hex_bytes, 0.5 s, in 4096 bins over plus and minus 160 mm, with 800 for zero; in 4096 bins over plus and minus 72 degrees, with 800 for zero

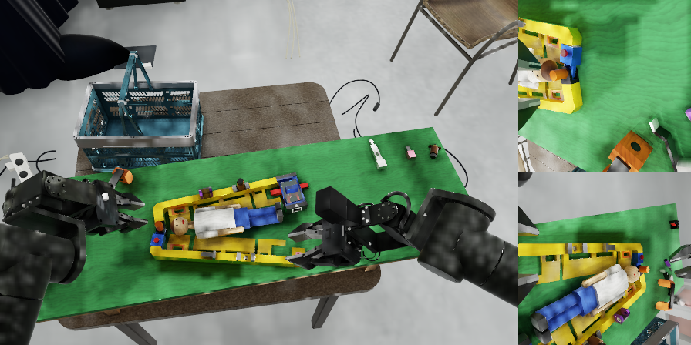R 71 725 303, -76 64 8, 11 0 99, 39. L -237 695 360, 46 83 31, -25 -21 94, 27. Camera 937, 0 84 55, 100 0 0

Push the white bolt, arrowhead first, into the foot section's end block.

76A9266F072681C89991D6E777D8225929ACA629CB
